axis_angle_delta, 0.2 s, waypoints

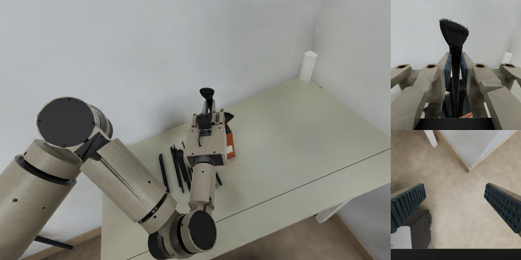R 411 -447 -234, 32 -3 -95, -2 -100 2, 76. L 668 189 260, 95 28 -14, 29 -96 3, 12. Base. Head 25 53. Camera 341 19 607, 53 39 -75, 35 -91 -23

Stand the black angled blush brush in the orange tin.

right position: 0.0 0.0 0.0
left position: -0.1 -0.1 -2.3; rotation: -0.77 0.47 -0.43 0.1; gripper: 0.0
base: 0.0 0.0 0.0
head: -0.4 -0.1
